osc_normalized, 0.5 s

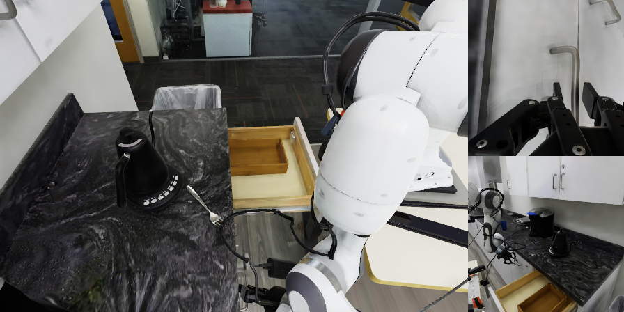R 432 334 78, 60 -38 -70, -79 -13 -60, 27. Camera 451 528 847, 5 -67 -74, -100 -8 0

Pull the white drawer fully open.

[0.004, -0.001, -0.006, -0.007, -0.003, 0.002, 0.99]
